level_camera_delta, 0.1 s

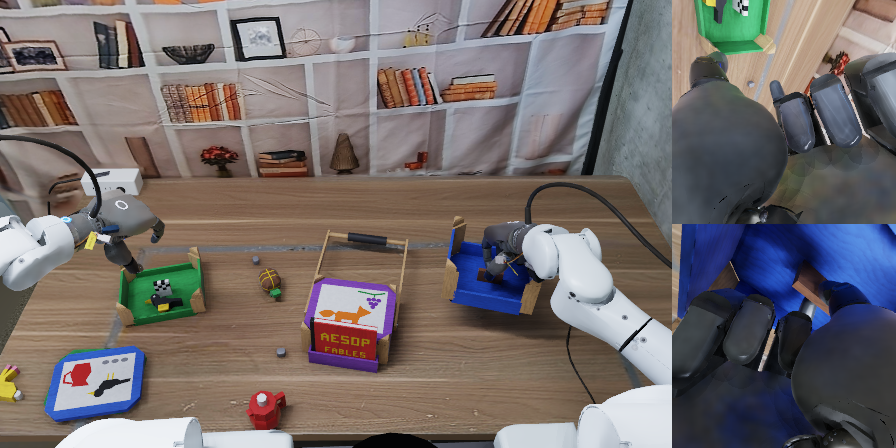R 291 835 749, 1 100 -1, -28 -1 -96, 7, tips -54 -156 227, -53 -169 226, -28 -136 138, -7 -141 132, 7 -152 120. L -361 736 716, -22 93 28, 25 -23 94, 51, tips -70 137 222, -70 199 222, -32 148 126, -15 158 120, 5 162 111. Camera 963, -1 68 73, 100 1 0

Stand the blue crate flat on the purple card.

R469494497501498501493t500500500m500500500 L500500500500500500502t500500500i500500500r500500500
